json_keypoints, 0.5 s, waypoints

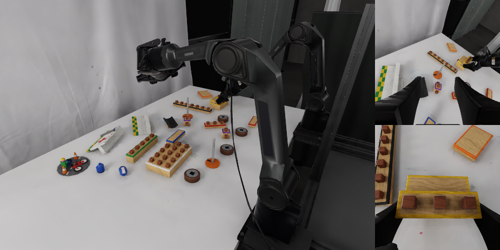R 436 -336 53, 69 -4 -72, -4 -100 1, 95. L 470 98 275, 42 -80 -42, -76 -57 32, 48. Camera -47 715 497, 50 -73 -47, -83 -56 0
{"right": {"points": [352.6, -331.3, 139.9, 438.2, -278.1, 53.0, 433.3, -393.3, 53.9]}, "left": {"points": [419.5, 193.9, 325.3, 444.0, 78.2, 285.6, 496.1, 116.9, 264.0]}}

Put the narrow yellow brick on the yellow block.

{"right": {"points": [333.9, -329.6, 118.8, 407.7, -296.7, 22.6, 404.2, -370.7, 23.2]}, "left": {"points": [418.9, 193.6, 325.8, 442.9, 77.6, 286.3, 495.8, 116.7, 264.4]}}
